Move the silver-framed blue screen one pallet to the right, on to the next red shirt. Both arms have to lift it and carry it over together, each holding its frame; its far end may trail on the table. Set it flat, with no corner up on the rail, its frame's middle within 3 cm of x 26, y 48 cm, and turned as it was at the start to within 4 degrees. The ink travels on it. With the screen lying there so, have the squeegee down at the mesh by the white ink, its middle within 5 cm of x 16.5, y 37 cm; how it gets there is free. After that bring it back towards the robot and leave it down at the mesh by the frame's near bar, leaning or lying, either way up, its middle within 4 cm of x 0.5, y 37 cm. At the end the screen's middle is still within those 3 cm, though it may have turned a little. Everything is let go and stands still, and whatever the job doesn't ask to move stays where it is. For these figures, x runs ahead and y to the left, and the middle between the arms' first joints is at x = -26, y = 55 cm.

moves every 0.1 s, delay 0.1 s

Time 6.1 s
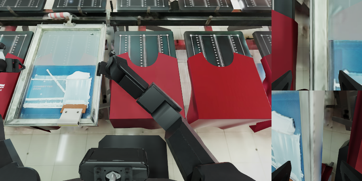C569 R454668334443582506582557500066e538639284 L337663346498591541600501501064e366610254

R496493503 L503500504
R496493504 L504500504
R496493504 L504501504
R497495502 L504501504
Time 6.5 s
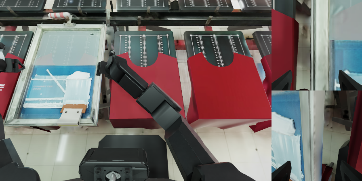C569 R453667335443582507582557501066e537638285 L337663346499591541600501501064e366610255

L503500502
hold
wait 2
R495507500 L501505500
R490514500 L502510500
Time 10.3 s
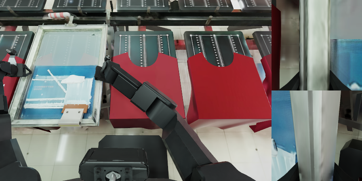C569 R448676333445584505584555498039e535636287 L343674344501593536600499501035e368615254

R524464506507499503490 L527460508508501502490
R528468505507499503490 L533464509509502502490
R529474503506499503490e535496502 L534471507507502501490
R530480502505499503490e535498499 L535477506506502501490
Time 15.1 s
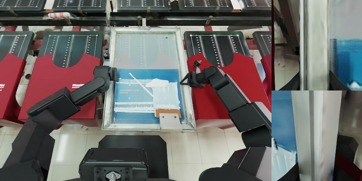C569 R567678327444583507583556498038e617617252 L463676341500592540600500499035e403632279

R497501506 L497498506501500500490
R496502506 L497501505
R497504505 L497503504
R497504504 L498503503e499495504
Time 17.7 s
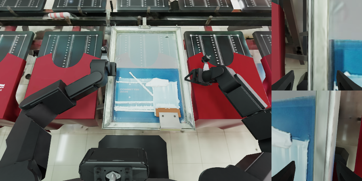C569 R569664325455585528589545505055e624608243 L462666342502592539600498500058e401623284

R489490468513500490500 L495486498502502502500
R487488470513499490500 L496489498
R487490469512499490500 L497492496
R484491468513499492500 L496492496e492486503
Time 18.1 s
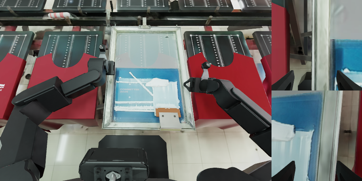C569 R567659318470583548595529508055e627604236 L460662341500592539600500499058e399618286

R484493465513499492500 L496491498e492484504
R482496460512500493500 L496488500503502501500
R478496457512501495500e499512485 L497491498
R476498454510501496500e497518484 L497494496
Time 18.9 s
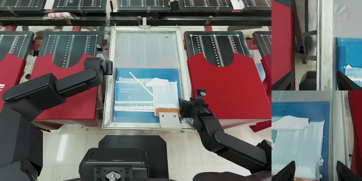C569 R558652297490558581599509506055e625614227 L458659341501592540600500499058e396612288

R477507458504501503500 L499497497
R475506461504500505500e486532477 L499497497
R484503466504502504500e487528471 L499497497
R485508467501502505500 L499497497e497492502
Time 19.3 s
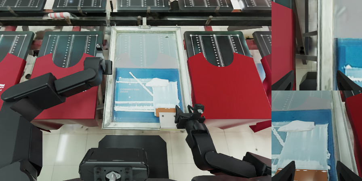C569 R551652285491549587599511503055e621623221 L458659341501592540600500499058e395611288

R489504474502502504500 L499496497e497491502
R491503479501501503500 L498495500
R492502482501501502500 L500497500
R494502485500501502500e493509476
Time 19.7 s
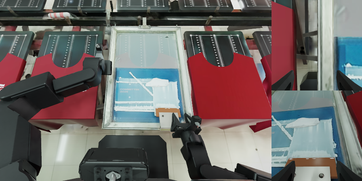C569 R548652279493542590599514502055e617630214 L458658340501591541600500498058e395610288

R494504486499500503500e494507473
R499504487500502502500
R500502490
R498502490500501501500
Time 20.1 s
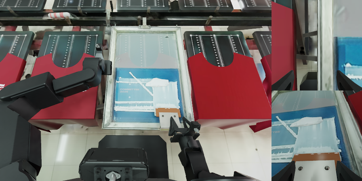C569 R546652275491541591599517502055e615632208 L458658340501591541600500498058e395609288

R498503490500501501500
R499504492e496503485
R500504494e497501487
R503504496
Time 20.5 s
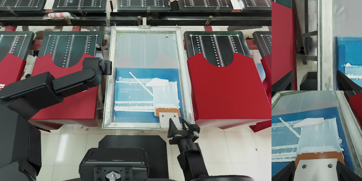C569 R545652273491539592598519502055e614633205 L458658340501591541600500498058e395609288

R502503497
R502504496
R502504496
R502503497
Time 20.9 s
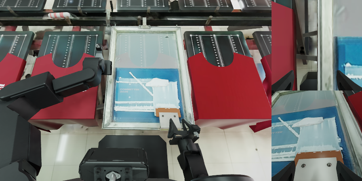C569 R545652273492540591598518501055e614633204 L458658340501591541600500498058e395609288

hold
hold
hold
hold
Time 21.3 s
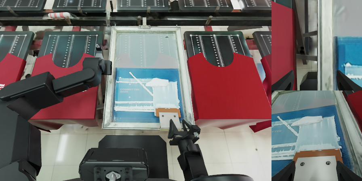C569 R545653272492540591598518501055e614633203 L458658340501591541600500498058e395609288

hold
R500503500500501499540
R499506500500501499540
R497508499500501500531
R498508499500501501512
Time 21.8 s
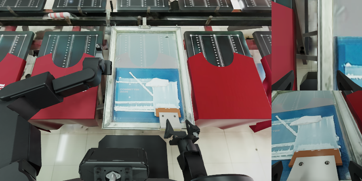C569 R545654273494539592599516500096e613634203 L458658340501591541600500498058e395609288

R498509498
R499507499
R499507500e494504490
R498508500e493505489
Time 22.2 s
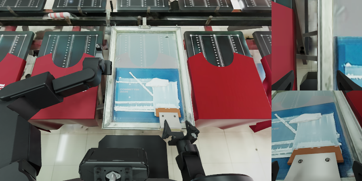C569 R544656272492539592598517501099e612634201 L458658340501591541600500498058e395609288

R501508499
R499508500499502500500
R499507500
R498507500
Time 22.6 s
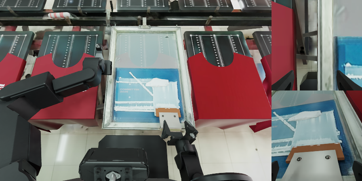C569 R544660272494541591598517498099e611635199 L458658340501591541600500498058e395609288

R497506500
R496507500
R495506500
R493503500e492507494
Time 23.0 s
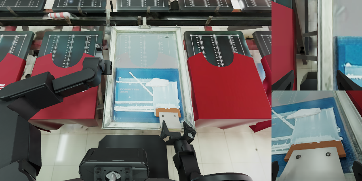C569 R544662272495541591599517498099e609637198 L458658340501591541600500498058e395609288

R491501500e491508494
R493501500
R494502500
R493503501
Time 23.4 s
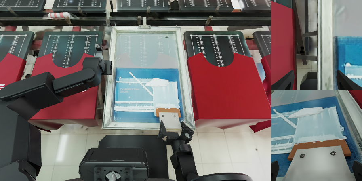C569 R542662272495540591599517498099e607639196 L458658340501591541600500498058e395609288

R492504501
R494505501
R495506501501499499500
R497506501
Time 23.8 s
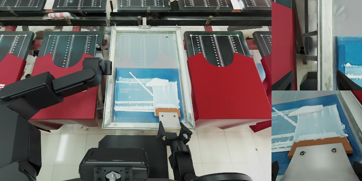C569 R541665272496541591599516497100e605641196 L458658340501591541600500498058e395609288

R497506501500500496500
R497506502500500494500e492508500
R494506503501499495500e492508501
R498506504501500493500
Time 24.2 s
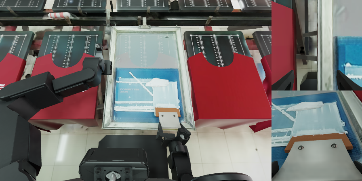C569 R540667271498541591600509498100e604642195 L458658340501591541600500498058e395609288

R499506503500500491500
R496504504501499494500
R496501505
R497498505
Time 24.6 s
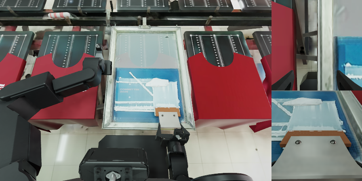C569 R541670270502542591600499498100e602644196 L458658340501591541600500498058e395609288

R497496506
R497496506
R497496506
R498498504
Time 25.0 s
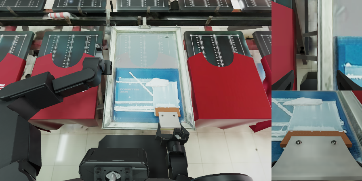C569 R540669271502541591600499498100e602644197 L458658340501591541600500498058e395609288

R499499502
hold
hold
R499500501500500501460
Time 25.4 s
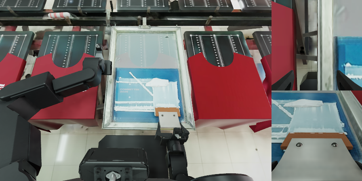C569 R540669272501541591600500499100e602644197 L458658340501591541600500498058e395609288

R499500500500500501460
R500499500500501500460
R500500500500500500460
R499500500500500500460
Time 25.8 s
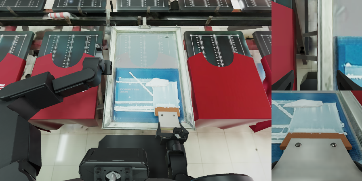C569 R540669272502541591600500498096e602644198 L458658340501591541600500498058e395609288

R502492505499500500490
R503484510497499500490
R503480522495499500490
R504476532494500500490
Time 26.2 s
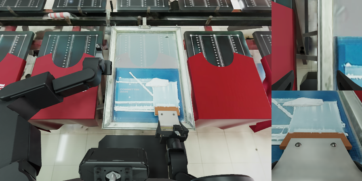C569 R540667275501549587600500499096e602645202 L458658340501591541600500498058e395609288

R505477533497500500490
R506478535497501500490
R505482535493501501490
R505478538498501501490
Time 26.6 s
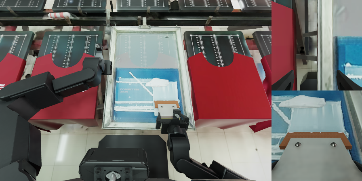C569 R541664287501560580600498500096e602646215 L458658340501591541600500498058e395609288

R503484537496501501490
R503492534493501501490e494502530
R505490536496502500490e493501528
R506492523499503500490
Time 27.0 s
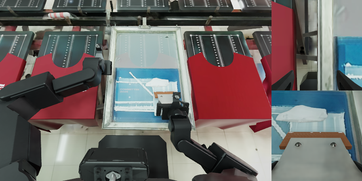C569 R541661299500568573600499501096e601647227 L458658340501591541600500498058e395609288

R504502514
R502510508499501500490
R504512508
R503505506
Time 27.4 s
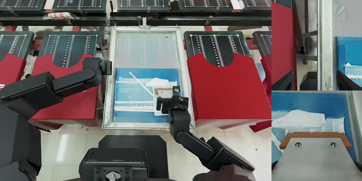C569 R541663303500569573600499500096e601647230 L458658340501591541600500498058e395609288

R504502507
R504501509
R504501510
R504501510
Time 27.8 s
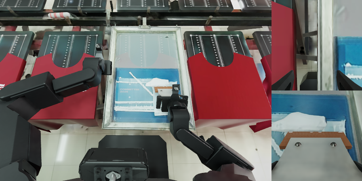C569 R541663306500569573600500500096e600647231 L458658340501591541600500498058e395609288

R503501508
R504501508
R504501508
R504501507
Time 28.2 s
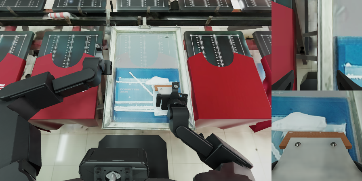C569 R541663308500569573600500500096e600647232 L458658340501591541600500498058e395609288

R504501504
R503501502
R503501502
R503501502
R503501502
R503501501
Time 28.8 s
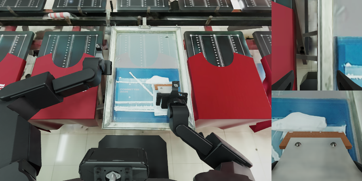C569 R541663309500568573600500500096e600647233 L458658340501591541600500498058e395609288

R503501501
R502501501
hold
hold
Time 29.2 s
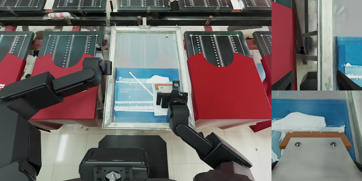C569 R542663309501568573600499499096e600647232 L458658340501591541600500498058e395609288

hold
R500501493
R500502487501500500490
R499503475503500500490
R496504464503499500490
R492504457502497501490
R493503458502497501490
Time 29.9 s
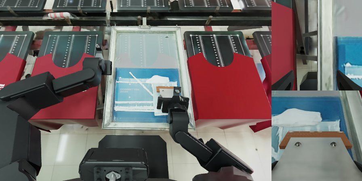C569 R543664303504564577600498496096e600648226 L458658340501591541600500498058e395609288

R495503458503497501490
R494503458503497501490
R496503458503498501490e502497458
R495503463503498502490e501496461
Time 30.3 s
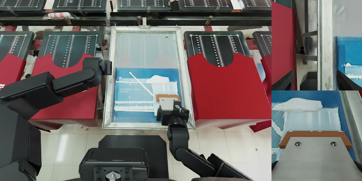C569 R542666288503558582600498498096e601648213 L458658340501591541600500498058e395609288

R497502472
R496501477502499501490
R497501478504499501490
R496504477501498501490
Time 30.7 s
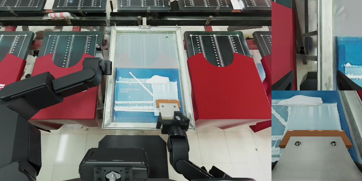C569 R541666282503553585600499497096e601647204 L458658340501591541600500498058e395609288

R498503482501498501490
R499500486
R499501486500499500490
R498500488502499500490
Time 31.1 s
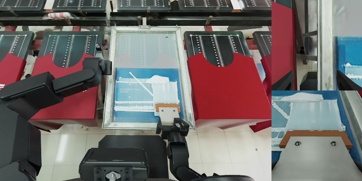C569 R541668277502551586600499498096e601646199 L458658340501591541600500498058e395609288

R498501488504499500490
R498503486503499501490
R498504487
R499500490
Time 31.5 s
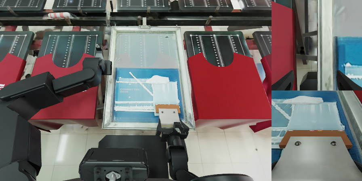C569 R541669275502546589600499498096e601645197 L458658340501591541600500498058e395609288

R499498493
R499498494
R499498494
R499498494
R498498494
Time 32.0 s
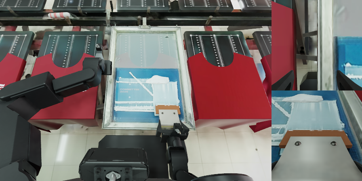C569 R541669274502546589600499498096e601645196 L458658340501591541600500498058e395609288

R498498496
R499498498
R500498500
hold
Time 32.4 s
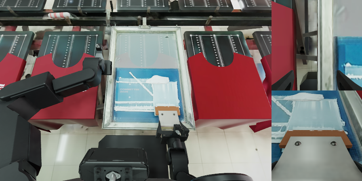C569 R541669273501547588600499499096e601644195 L458658340501591541600500498058e395609288

hold
R499499500501500500514
R500499500501500500506
R500500500500500500505
hold
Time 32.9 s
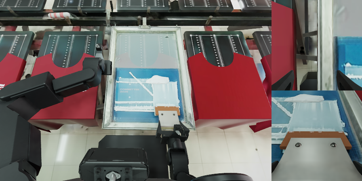C569 R540668273501546589600500499099e601644195 L458658340501591541600500498058e395609288

hold
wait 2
R500495499
R500489498
R499477497
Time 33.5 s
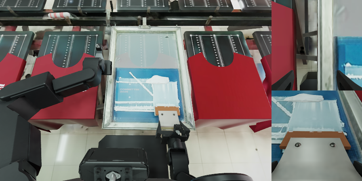C569 R541667273502547588600499499099e601644195 L458658340501591541600500498058e395609288

R498470495
R498473495
R498479496
R498489497
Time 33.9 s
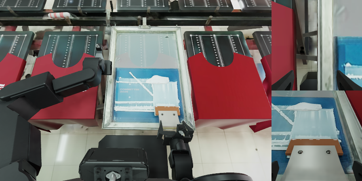C569 R541658272502547588600498499099e601644194 L458658340501591541600500498058e395609288

R499495499
hold
hold
hold
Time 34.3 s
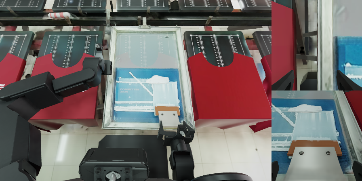C569 R541656271502547588600499499099e601644194 L458658340501591541600500498058e395609288

hold
hold
hold
hold
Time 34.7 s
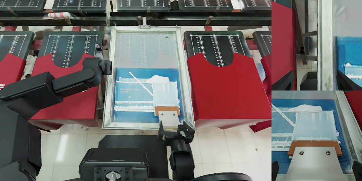C569 R541656271501547588600499499099e601644194 L458658340501591541600500498058e395609288

hold
hold
hold
hold
